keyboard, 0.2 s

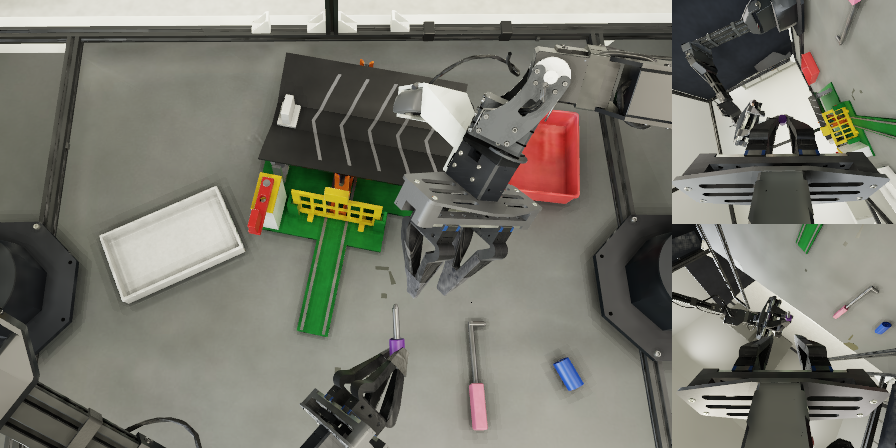R 89 515 107, -36 67 -64, 79 59 17, 39. L 58 591 37, 68 8 73, -35 91 23, 14. Camera 780, 0 95 30, 100 0 0

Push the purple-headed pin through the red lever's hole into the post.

R> d14 r13 s14 i2 e2 l5 L> a7 f1 w7 k4 e1 j2 x14
